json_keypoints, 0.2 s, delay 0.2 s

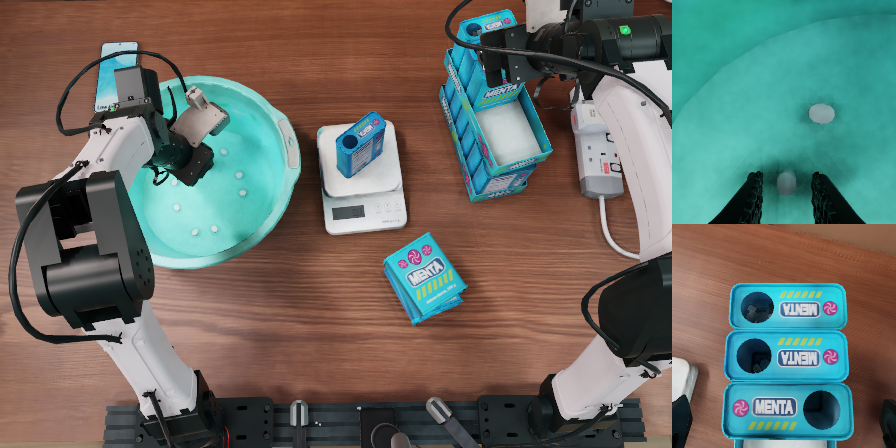R 481 -191 239, 57 17 -80, 28 -96 0, 88. L 423 282 18, 26 -21 -94, -62 -78 0, 22. Camera 25 43 903, 30 1 -95, -1 -100 -2
{"right": {"points": [413.0, -211.9, 335.8, 466.1, -139.7, 239.5, 496.4, -243.2, 239.0]}, "left": {"points": [391.8, 306.5, 131.5, 409.9, 265.2, 18.4, 436.2, 298.1, 18.4]}}

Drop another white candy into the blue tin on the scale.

{"right": {"points": [412.8, -211.9, 335.8, 465.9, -139.5, 239.5, 496.4, -243.3, 239.0]}, "left": {"points": [395.4, 301.0, 146.4, 424.0, 268.1, 34.2, 436.6, 283.6, 34.6]}}
